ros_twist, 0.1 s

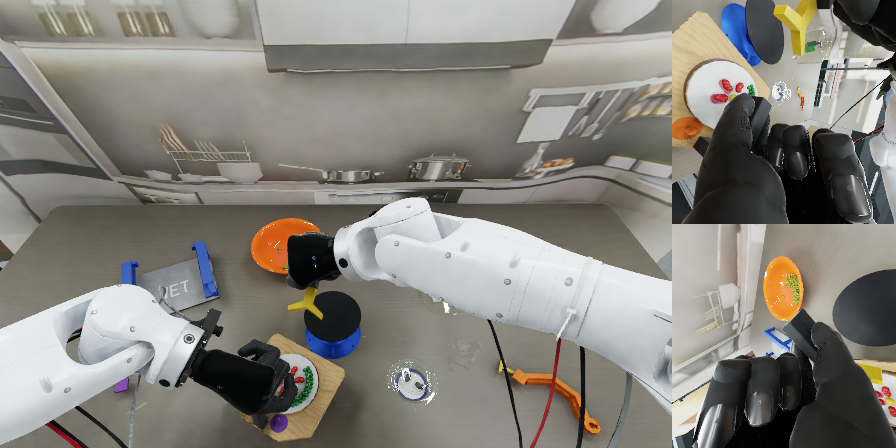R 516 17 183, 39 -11 -91, -20 -98 3, 13, tips -15 -136 174, -16 -166 172, -13 -137 112, 1 -131 102, 13 -132 90. L 352 63 133, 46 -27 -85, -47 -88 2, 18, tips 4 135 181, 1 169 179, 2 139 117, 13 138 106, 27 128 86. Camera 118 -33 696, 71 2 -70, 2 -100 -1

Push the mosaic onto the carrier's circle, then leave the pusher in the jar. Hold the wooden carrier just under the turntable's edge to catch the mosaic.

right_twist: {linear: {x: 0.014, y: -0.029, z: 0.161}, angular: {x: -0.08, y: -0.60, z: -0.03}}
right_gripper: {position: 0.005}
right_thumb: {thumb_x: 0.000, thumb_y: 0.000, thumb_z: 0.000}
right_index: {index_x: 0.000, index_y: 0.000, index_z: 0.000}
right_middle: {middle_x: 0.000, middle_y: 0.000, middle_z: 0.000}
right_ring: {ring_x: 0.000, ring_y: 0.000, ring_z: 0.000}
right_little: {little_x: 0.000, little_y: 0.000, little_z: 0.000}
left_twist: {linear: {x: -0.069, y: -0.012, z: 0.058}, angular: {x: 0.01, y: -0.06, z: 0.52}}
left_gripper: {position: 0.009}
left_thumb: {thumb_x: 0.000, thumb_y: 0.000, thumb_z: 0.000}
left_index: {index_x: 0.000, index_y: 0.000, index_z: 0.000}
left_middle: {middle_x: 0.000, middle_y: 0.000, middle_z: 0.000}
left_ring: {ring_x: 0.000, ring_y: 0.000, ring_z: 0.000}
left_little: {little_x: 0.000, little_y: 0.000, little_z: 0.000}
